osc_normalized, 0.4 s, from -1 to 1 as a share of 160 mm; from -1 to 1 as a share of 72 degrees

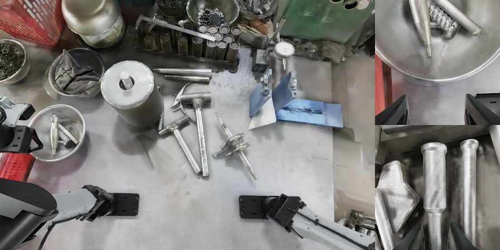R -125 -534 2, 44 -21 -87, -43 -90 0, 23. L 163 456 162, -1 -1 -100, -2 -100 1, 50. Camera 53 -2 730, 30 2 -95, 2 -100 -1

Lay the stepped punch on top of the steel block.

[0.002, -0.002, 0.000, 0.000, 0.000, 0.000, 0.56, 0.000, 0.000, 0.000, 0.000, 0.000, 0.000, -0.02]
